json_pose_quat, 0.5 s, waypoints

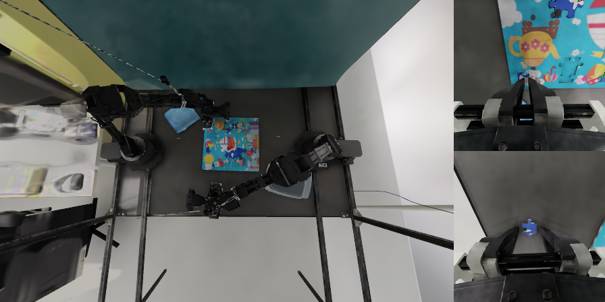R -240 58 16, 0 1 -100, 100 -5 0, 36. L 172 101 18, -1 0 -100, -100 4 1, 3. Camera -156 -10 807, 20 2 -98, 0 -100 -2
{"right": {"position": [-0.240, 0.058, 0.016], "rotation": [0.002, -0.724, -0.689, -0.005], "gripper": 0.036}, "left": {"position": [0.172, 0.101, 0.018], "rotation": [0.003, 0.691, -0.723, -0.002], "gripper": 0.003}}

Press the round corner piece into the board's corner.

{"right": {"position": [-0.240, 0.056, 0.012], "rotation": [-0.001, -0.725, -0.689, -0.004], "gripper": 0.037}, "left": {"position": [0.175, 0.100, 0.022], "rotation": [0.001, 0.694, -0.720, -0.001]}}
